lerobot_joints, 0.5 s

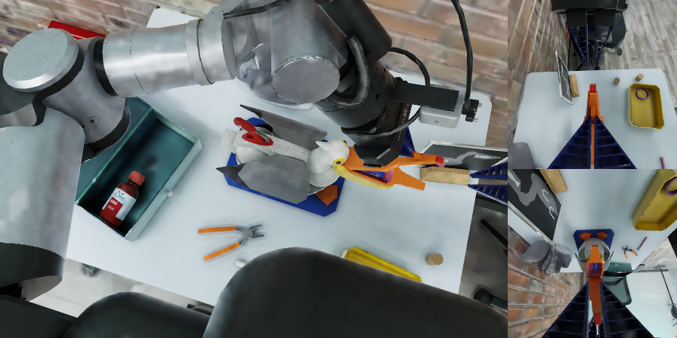R joints -36 -72 20 -83 -117 83 11, 372 -250 233, 2 64 -76, -100 3 0, 16. L joints -77 37 -52 -94 92 62 114, 372 -130 277, -2 -71 -70, -100 3 0, 6. Camera 128 35 872, 25 8 -97, 29 -96 0
{"right_j1.pos": -36.0, "right_j2.pos": -71.8, "right_j3.pos": 19.6, "right_j4.pos": -82.8, "right_j5.pos": -116.9, "right_j6.pos": 83.4, "right_j7.pos": 10.7, "right_grip.pos": 16, "left_j1.pos": -77.3, "left_j2.pos": 37.2, "left_j3.pos": -52.3, "left_j4.pos": -93.5, "left_j5.pos": 91.9, "left_j6.pos": 61.5, "left_j7.pos": 114.2, "left_grip.pos": 6}

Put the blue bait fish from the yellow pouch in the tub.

{"right_j1.pos": -36.7, "right_j2.pos": -67.7, "right_j3.pos": 23.1, "right_j4.pos": -91.5, "right_j5.pos": -112.1, "right_j6.pos": 76.5, "right_j7.pos": 18.9, "right_grip.pos": 16, "left_j1.pos": -76.9, "left_j2.pos": 40.6, "left_j3.pos": -50.7, "left_j4.pos": -95.8, "left_j5.pos": 93.8, "left_j6.pos": 63.1, "left_j7.pos": 114.7, "left_grip.pos": 0}
